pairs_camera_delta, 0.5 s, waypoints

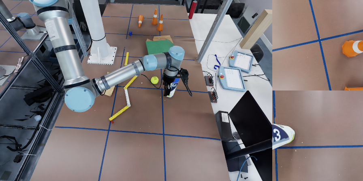R 188 -2 910, -3 59 81, -7 80 -59, 87. L 189 -1154 1718, 11 55 83, -28 81 -51, 87. Camera 995, 0 -57 -82

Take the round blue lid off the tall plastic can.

R: position x=+86 y=-97 z=+70 rotation rx=+0.4 ry=+0.8 rz=+0.1
